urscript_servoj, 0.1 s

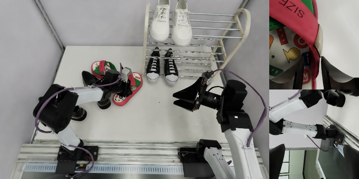R joints -4 40 40 -23 -65 57, 176 -150 298, 45 88 -16, 13 -24 -96, 87. L joints -29 100 48 10 16 -6, 345 60 57, 50 -60 -62, -58 -77 28, 22. Camera -119 15 861, 51 1 -86, 2 -100 -1
servoj([-0.0756, 0.6986, 0.7024, -0.3940, -1.1388, 0.9930]) # right
rq_move(0) # right
servoj([-0.5086, 1.7429, 0.8401, 0.1733, 0.2786, -0.1049]) # left
rq_move(189) # left

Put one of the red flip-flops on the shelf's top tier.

servoj([-0.5274, 1.7679, 0.8626, 0.1880, 0.2670, -0.1119]) # left
rq_move(255) # left
